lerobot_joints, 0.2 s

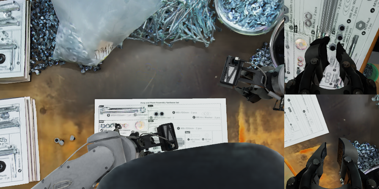R joints 39 -21 -63 -115 -19 -17 29, 347 -252 142, 18 38 -91, 91 -42 0, 20. L joints 74 -62 -33 -113 69 -24 -69, 213 10 39, 5 -37 -93, -99 -12 -1, 11. Camera 190 25 1047, 18 -2 -98, -12 -99 0
{"right_j1.pos": 39.0, "right_j2.pos": -21.4, "right_j3.pos": -63.3, "right_j4.pos": -115.2, "right_j5.pos": -19.1, "right_j6.pos": -16.8, "right_j7.pos": 28.5, "right_grip.pos": 17, "left_j1.pos": 73.8, "left_j2.pos": -62.5, "left_j3.pos": -32.9, "left_j4.pos": -112.9, "left_j5.pos": 68.8, "left_j6.pos": -24.1, "left_j7.pos": -69.0, "left_grip.pos": 9}

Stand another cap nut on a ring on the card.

{"right_j1.pos": 39.0, "right_j2.pos": -21.4, "right_j3.pos": -63.3, "right_j4.pos": -115.2, "right_j5.pos": -19.1, "right_j6.pos": -16.8, "right_j7.pos": 28.5, "right_grip.pos": 16, "left_j1.pos": 74.4, "left_j2.pos": -61.8, "left_j3.pos": -32.2, "left_j4.pos": -113.2, "left_j5.pos": 69.7, "left_j6.pos": -24.4, "left_j7.pos": -68.1, "left_grip.pos": 4}
